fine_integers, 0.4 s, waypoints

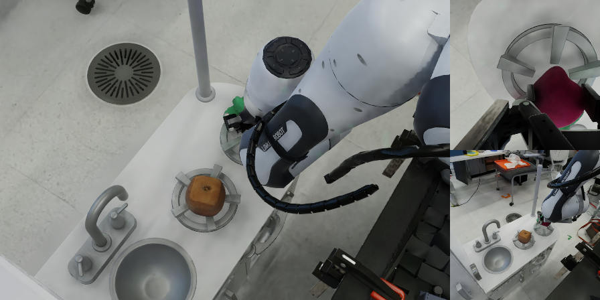R 622 -75 74, 17 -11 -98, 57 82 1, 52. Camera 363 382 1061, 25 -35 -90, -81 -59 0
62210,-7495,7446,8835,28043,-781,5170

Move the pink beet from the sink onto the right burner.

62246,-7760,7953,8873,28118,-879,1151
